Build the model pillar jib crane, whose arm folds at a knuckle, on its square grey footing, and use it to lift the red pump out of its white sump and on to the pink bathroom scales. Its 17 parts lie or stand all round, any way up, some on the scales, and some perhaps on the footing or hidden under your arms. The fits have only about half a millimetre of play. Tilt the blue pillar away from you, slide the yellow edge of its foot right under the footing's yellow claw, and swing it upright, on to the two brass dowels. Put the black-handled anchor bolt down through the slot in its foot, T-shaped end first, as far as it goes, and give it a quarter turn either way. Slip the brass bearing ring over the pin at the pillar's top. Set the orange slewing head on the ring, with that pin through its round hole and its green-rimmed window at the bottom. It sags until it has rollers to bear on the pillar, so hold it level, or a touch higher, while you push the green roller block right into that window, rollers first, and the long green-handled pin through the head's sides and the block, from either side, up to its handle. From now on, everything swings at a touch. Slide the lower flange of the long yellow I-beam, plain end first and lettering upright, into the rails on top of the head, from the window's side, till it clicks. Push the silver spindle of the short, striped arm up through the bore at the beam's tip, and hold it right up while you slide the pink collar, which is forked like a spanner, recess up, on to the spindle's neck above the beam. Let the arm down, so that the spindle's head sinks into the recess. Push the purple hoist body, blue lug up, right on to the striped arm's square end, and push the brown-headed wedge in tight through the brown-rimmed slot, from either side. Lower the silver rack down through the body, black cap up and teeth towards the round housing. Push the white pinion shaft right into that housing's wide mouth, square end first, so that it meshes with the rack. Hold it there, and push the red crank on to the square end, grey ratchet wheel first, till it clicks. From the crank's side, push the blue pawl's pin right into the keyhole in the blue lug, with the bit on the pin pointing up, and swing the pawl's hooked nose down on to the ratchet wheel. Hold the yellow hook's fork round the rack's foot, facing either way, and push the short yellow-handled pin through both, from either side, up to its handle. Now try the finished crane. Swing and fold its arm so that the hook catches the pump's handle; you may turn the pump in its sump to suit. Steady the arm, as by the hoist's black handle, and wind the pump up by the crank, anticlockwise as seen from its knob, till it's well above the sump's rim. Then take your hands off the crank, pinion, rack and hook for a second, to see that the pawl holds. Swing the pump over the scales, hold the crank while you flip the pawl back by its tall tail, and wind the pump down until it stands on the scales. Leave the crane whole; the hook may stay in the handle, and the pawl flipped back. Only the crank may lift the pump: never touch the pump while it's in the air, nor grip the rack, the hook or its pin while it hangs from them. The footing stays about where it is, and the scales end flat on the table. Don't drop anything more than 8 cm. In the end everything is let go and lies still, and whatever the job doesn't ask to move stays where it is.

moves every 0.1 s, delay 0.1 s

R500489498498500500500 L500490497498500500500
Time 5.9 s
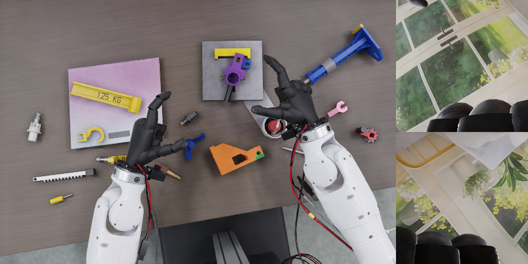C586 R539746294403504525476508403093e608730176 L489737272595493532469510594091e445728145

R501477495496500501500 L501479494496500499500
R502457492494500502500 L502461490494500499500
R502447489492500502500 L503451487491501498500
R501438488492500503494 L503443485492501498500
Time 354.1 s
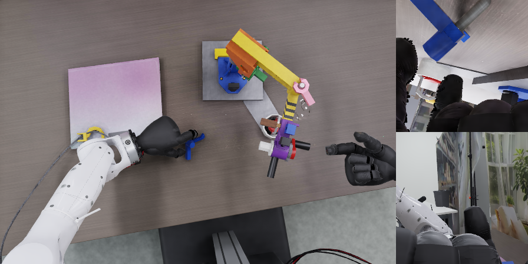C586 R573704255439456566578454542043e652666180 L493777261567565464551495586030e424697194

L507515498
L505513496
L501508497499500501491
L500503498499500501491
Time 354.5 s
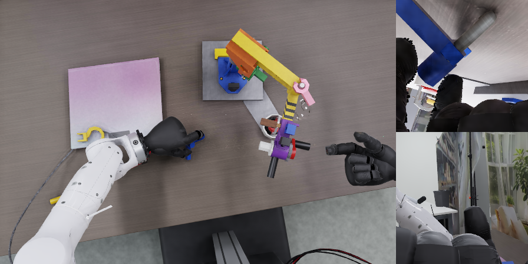C586 R573704255439456566578454542043e652666180 L496781261567565464551495586027e428700196

hold
hold
hold
hold
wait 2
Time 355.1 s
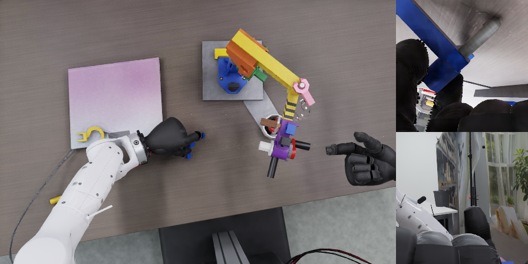C586 R573704255439456566578454542043e652666180 L496782260567565464551496586021e428700196

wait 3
L500501500500500500494
L500501500500500500494
hold
hold
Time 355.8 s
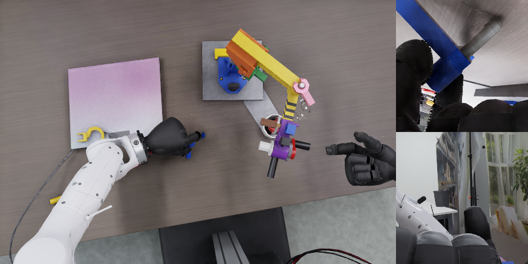C586 R573704255439456566578454542043e652666180 L496782260567565464551495586018e428700196

hold
hold
L499501500500500500485
L499501500500500500485
L500501500500500500485
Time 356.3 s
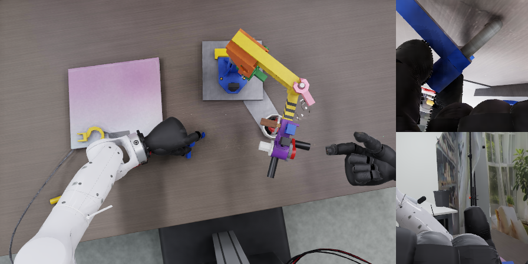C586 R573704255439456566578454542043e652666180 L496782260567565464551495586018e428700196

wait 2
L499498499
L499495499
L500489500
L500484500500500500490
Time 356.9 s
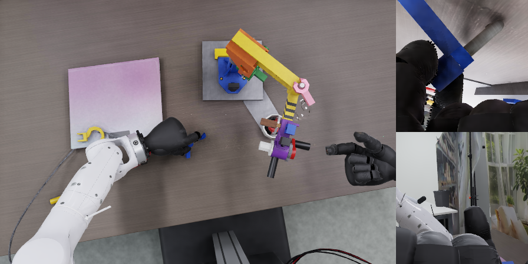C586 R573704255439456566578454542043e652666180 L496781260567565464551496586013e427699196

L501475502501500499490
L502471502501500499490
L502480502
L502490502
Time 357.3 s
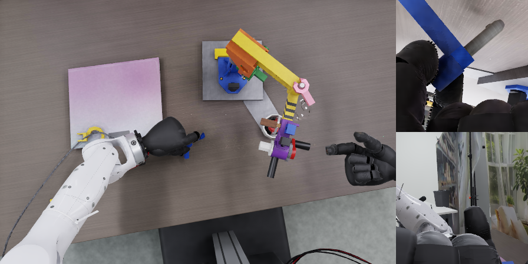C586 R573704255439456566578454542043e652666180 L496774260566565464551496586013e422695194

L502496501
L502496501
L502496501
L501496501
L501497501
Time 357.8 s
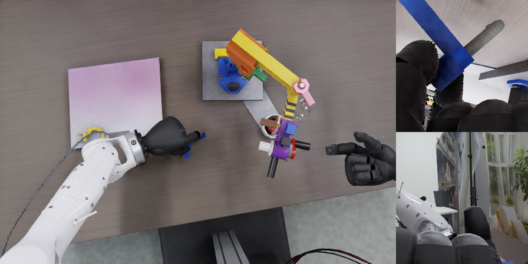C586 R573704255439456566578454542043e652666180 L496773260567565464551496586013e422695194

L500498501
hold
hold
hold
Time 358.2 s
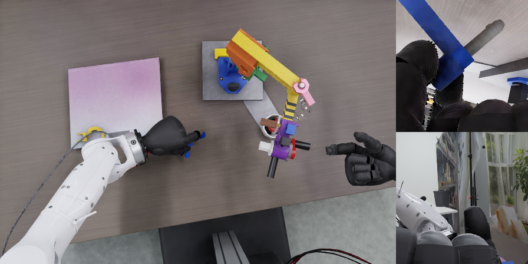C586 R573704255439456566578454542043e652666180 L496772260567565464551495586013e421694193

hold
L500489498506499500490
L499478496512498500490
L503469494516497500490
L507465493518497500490
L510464491519498500490
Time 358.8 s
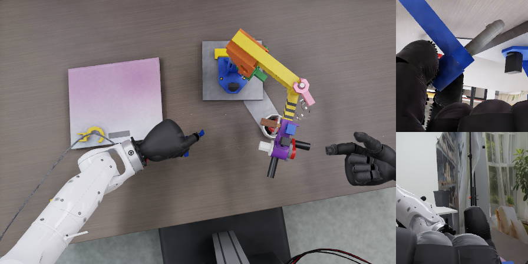C586 R573704255439456566578454542043e652666180 L496763259567571479547480586013e415691187

L511465492519498500490
L513466492519498500490
L514468492519497500490
L515469492518497500490
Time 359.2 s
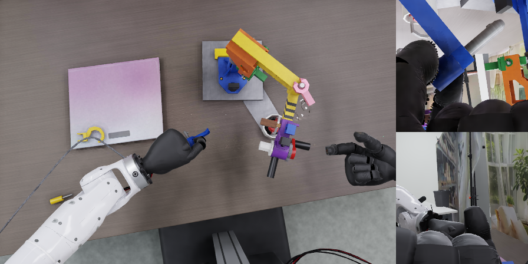C586 R573704255439456566578454542043e652666180 L500749257567574504544456578013e410686180

L517470492518498500490
L518470493519498500490
L519471493519497500490
L521472494518497500490
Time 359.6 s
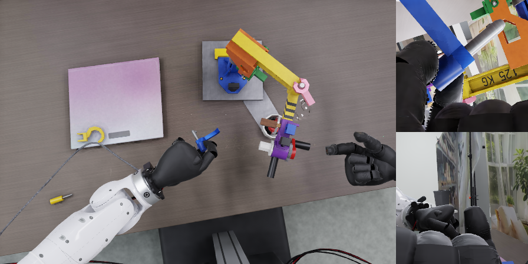C586 R573704255439456566578454542043e652666180 L506736256565570528542436565013e408686177

L522473494518498500490
L525473494519498500490
L526475495518497500490
L528476494518497500490
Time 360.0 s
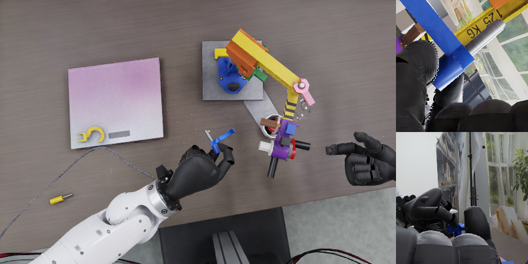C586 R573704255439456566578454542043e652666180 L514725254563560549540420546013e410688178

L529476495518498500490
L531477495518498500490
L532478496518497500490
L534478496518497500490
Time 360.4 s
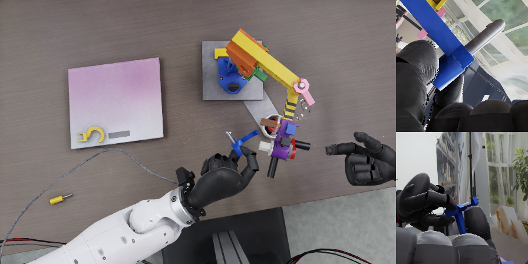C586 R573704255439456566578454542043e652666180 L526714253560544567539411524013e415692184

L534479498518498500490
L535480499518498500490
L536480500519497500490e529526513
L533484500516497500490e528527507
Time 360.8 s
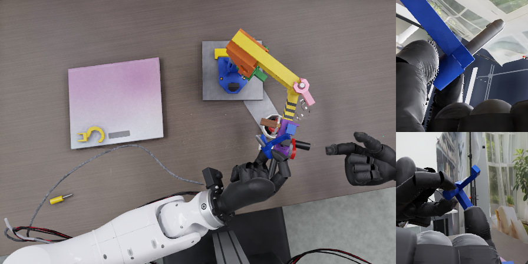C586 R573704255439456566578454542043e652666180 L540705252557523579539408499013e424699193

L525490502511497500490
L519492501508498500490
L516493501507498500490
L510497501504499500490e511514494
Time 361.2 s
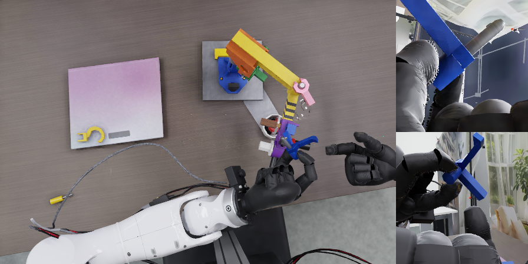C586 R573704255439456566578454542043e652666180 L550700252554510583540410484013e433706196

L508499501503499500490e509515492
L507499501503499499490
L508497501503499499490
L507498501
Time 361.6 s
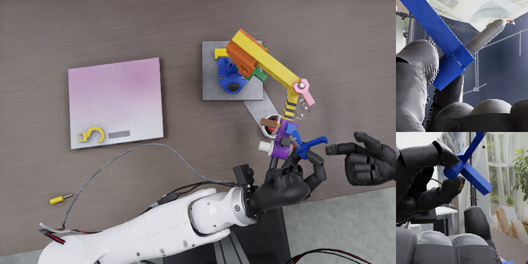C586 R573704255439456566578454542043e652666180 L554699252554505584540411480013e437710195

L507498500502499500490e508510495
L507498500503500500490e509511494
L507499501502499499490
L504500501
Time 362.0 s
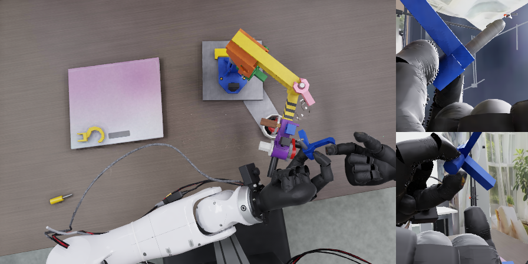C586 R573704255439456566578454542043e652666180 L557697252553501585540411476013e440713194

L502501500
hold
hold
hold
R492500503501500501479
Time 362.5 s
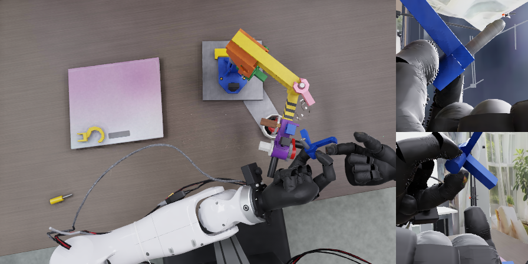C586 R573704255439456566578454542043e652666181 L557697252553501585540411476013e441714194

R484499505502499503479
R473499505502498504493
R469499506502499504500
R476500503502499503500
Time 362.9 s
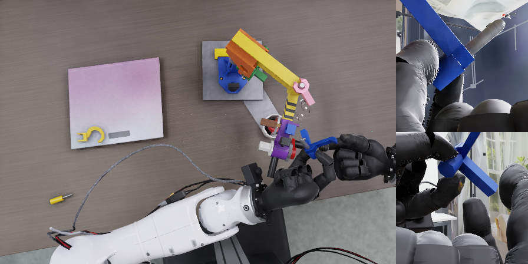C586 R566704258441451564580456540024e651666187 L557698252553501585540411476013e441714194

R480500502501498502500
R482499503501499503500
R483498503
R488500502501499501500
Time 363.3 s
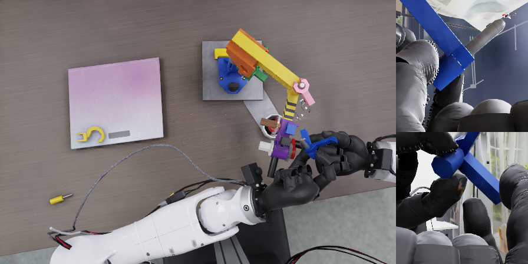C586 R558703259442447562581458540024e649667195 L557698252552501585540411476013e441714194

R490496502
R490491504
R491488504
R493489502
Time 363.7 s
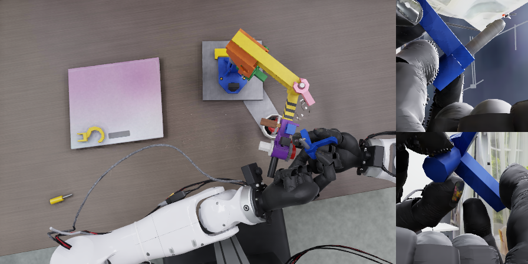C586 R554701261442446561581458540024e648667197 L557698252552501585540411476013e441714194

R497494501500500501491
R499497501500500501491
hold
hold
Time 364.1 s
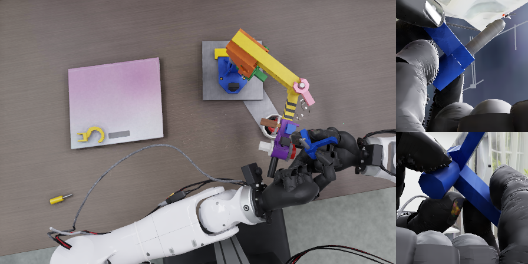C586 R552700261442446561581459541015e648667198 L557698252552501585540411476013e441714194

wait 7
R500500500500500500495
R500500500500500500495
hold
hold
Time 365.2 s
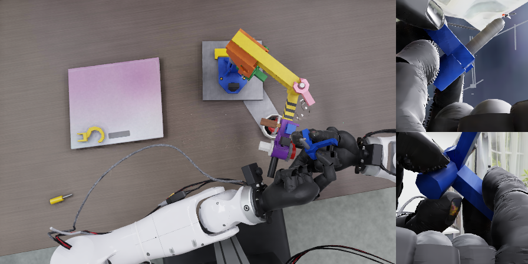C586 R552699261442446561582459541009e648667198 L558697252553501585540411476012e441714194

hold
hold
R500500500500500500493
R500500500500500500493
hold
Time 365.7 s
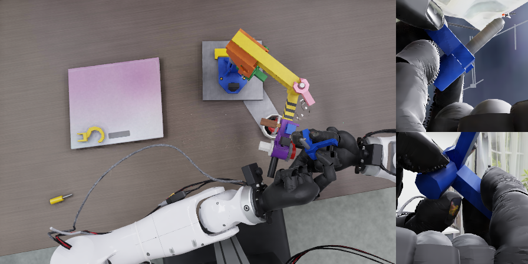C586 R552699261442446561582459541008e648667198 L558697252553501585540411476012e441714194

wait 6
L500500500500500500514
L500500500500500500509
hold
hold
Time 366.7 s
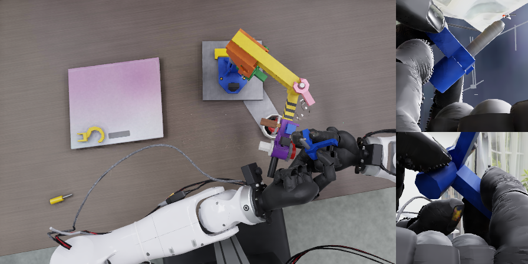C586 R552699261442446561582459541008e648667198 L557698252552501585540411477017e441714194

hold
hold
L501500499501501500512
L501500499500500500512
L501500500500500500506
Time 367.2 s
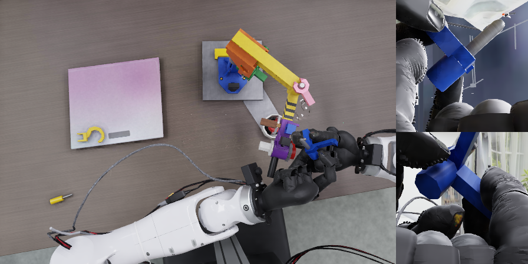C586 R552699261442446561582459541008e648667198 L557698252552501585540411476024e441714194

L501499498
hold
hold
hold
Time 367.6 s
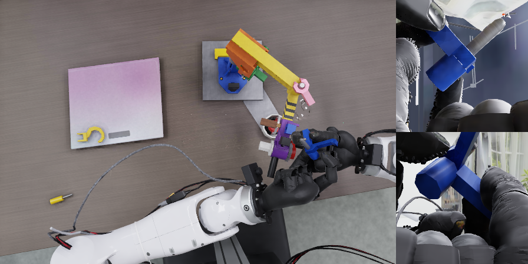C586 R552699261442446561582459541008e648667198 L558698252553501585540411476027e441714194

L495499496
L490498493
L492498495
L494499495
L493499495e494504489
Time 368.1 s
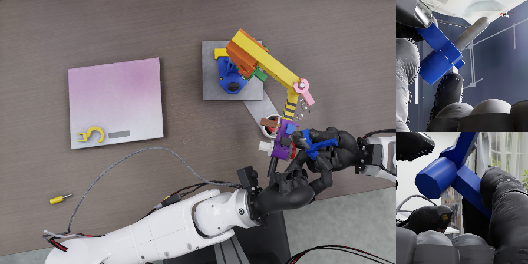C586 R552699261442446561582459541008e648667198 L555697250553500585540412476027e438713192

L493499495e494505487
L493499496
L494499496
L494499496
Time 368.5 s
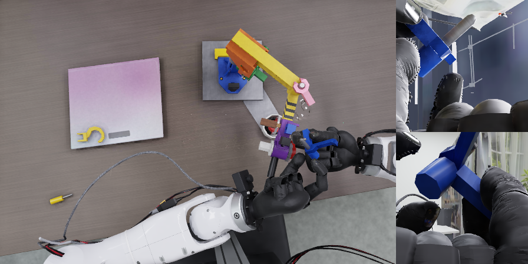C586 R552699261442446561582459541008e648667198 L552696248553501585540411476027e436714189

L495498496
L497499498
Le500503495
Le500503495
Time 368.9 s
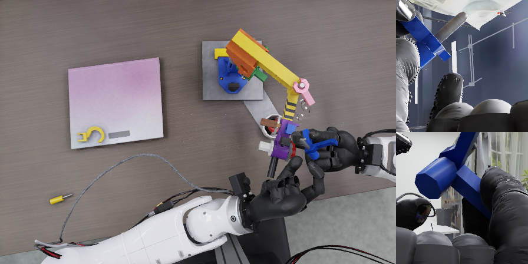C586 R552699261442446561582459541008e648667198 L551696247553500585540412476027e435714188

hold
hold
hold
L496498501494504498505
L492496502487507496505
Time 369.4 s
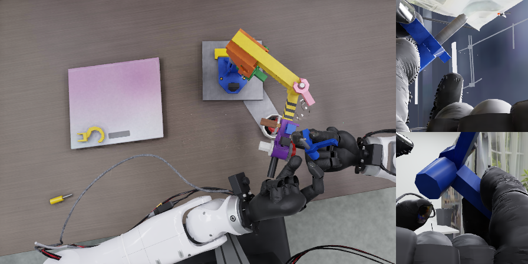C586 R552699261442446561582459541008e648667198 L551696247554502584539411477028e434714187

L490497502486508495506
L491499501486509495505
L490503503486509495506
L490504503486509495505
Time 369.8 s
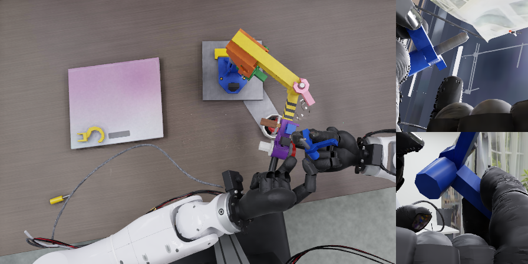C586 R552699261442446561582459541008e648667198 L547696248565515575530405493036e430710187

L490506503486508495506
L489507503486508495505
L489511503486509495500
L489514504486508495500
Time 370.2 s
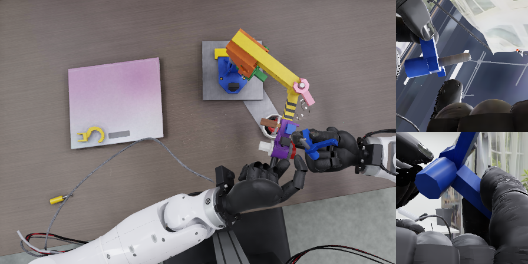C586 R552699261442446561582459541008e648667198 L543698249575524561523403511042e426708185

L489517505486508495500
L489519505485508495500
L489522506485508495500
L489523505485508495500
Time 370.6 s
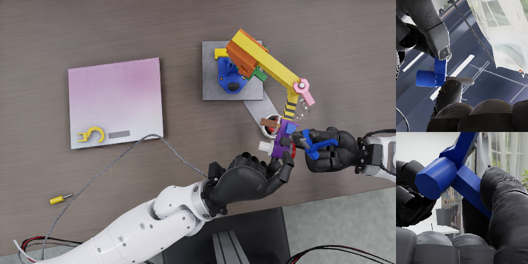C586 R552699261442446561582459541008e648667198 L540705250585529544518406529042e424708182

L488526505485508496500
L488528505486508496500
L488531506485507495500
L489532506485507495500
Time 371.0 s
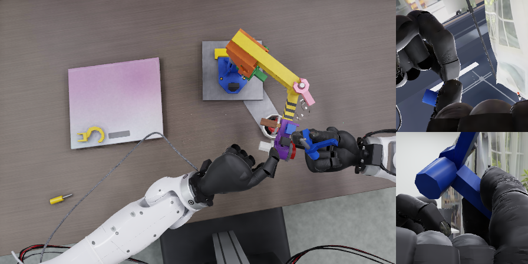C586 R552699261442446561582459541008e648667198 L535715251592530526516413547042e424708181

L494520503491504498500
L495518503493503499500
L495519502492505497500
L494521503492504497500
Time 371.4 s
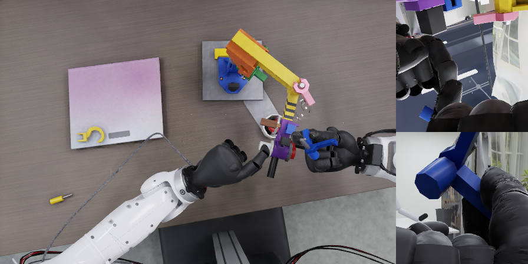C586 R552699261442446561582459541008e648667198 L533723252595529514516420557043e425709181

L495517502494503498500
L497514502495503499500
L497512502496502499500
L498509502497501499500
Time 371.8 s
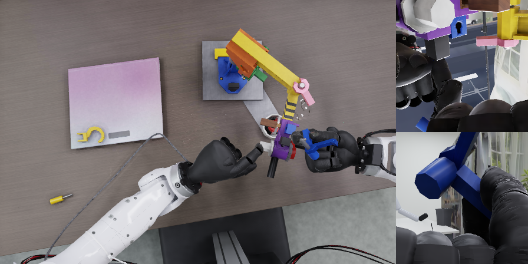C586 R552699261442446561582459541008e648667198 L531729253596527507517424563043e427711182

L498508501497501499500
L498508501497501499500
L498509501497501499500
L499508501
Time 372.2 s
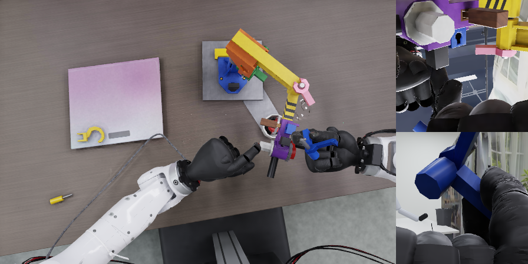C586 R552699261442446561582459541008e648667198 L530732253596526504517426566043e428711183

L499505500
L499502500
hold
hold
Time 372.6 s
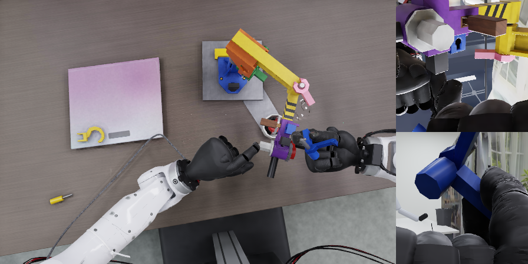C586 R552699261442446561582459541008e648667198 L530734253597526503517427566043e429712183

L507503503499501499500
L512504506
L512503506
L508504505
L508505504
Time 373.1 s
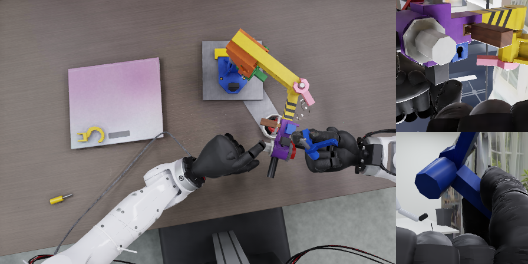C586 R552699261442446561582459541008e648667198 L534735255597524502517427567043e432714185

L507504504
L506503504
L504502503
L504502502
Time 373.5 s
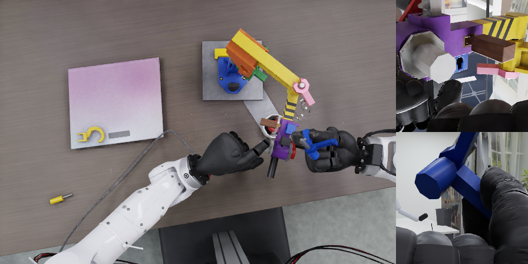C586 R552699261442446561582459541008e648667198 L537737256597525502517428567043e435715186

L505503503
L505503503
L502501502501500500481
L500500501501500500481
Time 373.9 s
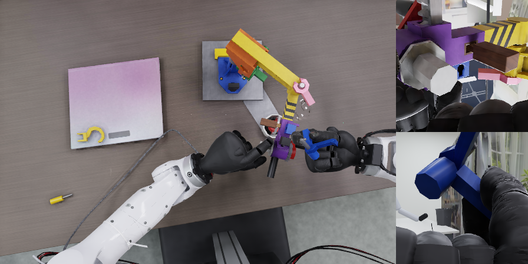C586 R552699261442446561582459541008e648667198 L538738256597525502517428567038e437716187

L500500501500500500493
hold
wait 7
L500500500500500500493
L500500500500500500493
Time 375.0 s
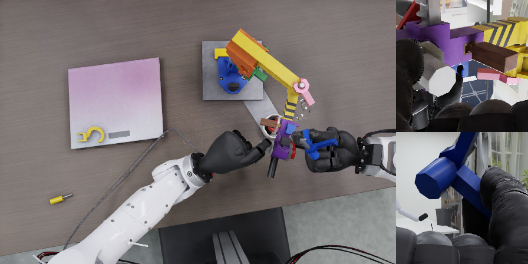C586 R552699261442446561582459541008e648667198 L538738257597525502517427567023e437716187

hold
hold
hold
hold
L500500500500500500482
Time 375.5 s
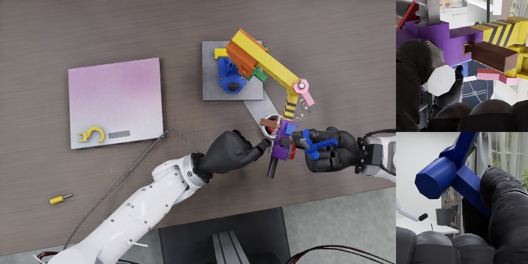C586 R552699261442446561582459541007e648667198 L538738257597524502517427567018e437716187

L500500500500500500482
L500500500500500500485
L500500500500500500485
L500500500500500500485
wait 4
L502500495500495500490
L504500489500491500490
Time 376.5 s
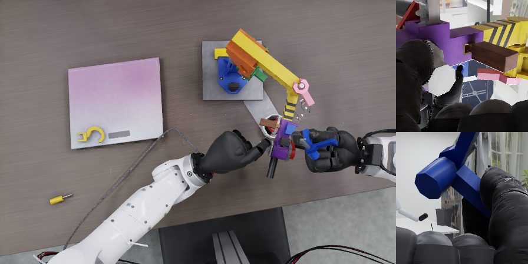C586 R552699261442446561582459541007e648667198 L539737257597525504516427567017e437716186

L505501485499491499490
L505501486499492499490
L504500488500493499490
L503500490500494500490
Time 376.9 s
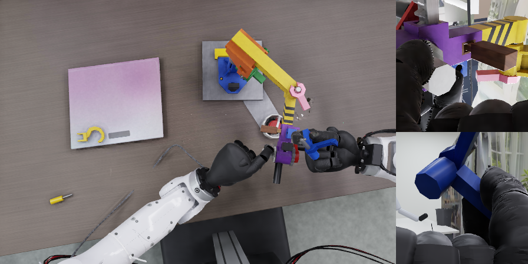C586 R552699261442446561582459541007e648667198 L540737252596524516507427568017e436718181

L502501493500496500490
L503501493499496499490
L503501493499494499490
L504501491499494500490
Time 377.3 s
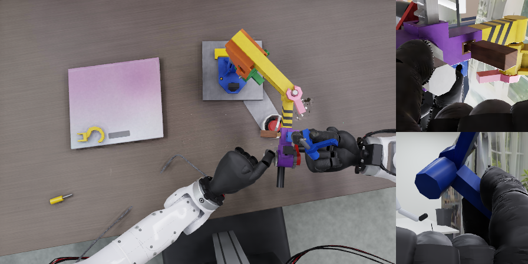C586 R552699261442446561582459541007e648667198 L541737250594524523501427568017e436720178

L503501494500496500490
L501501497
hold
hold
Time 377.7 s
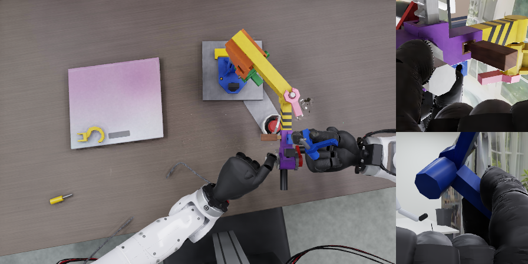C586 R552699261442446561582459541007e648667198 L542737248593523528498427568017e437721175

hold
R504506501506499494496
R508511503512498489496
R510512507515499487496
R510511507515498487496
R510511506514498487496
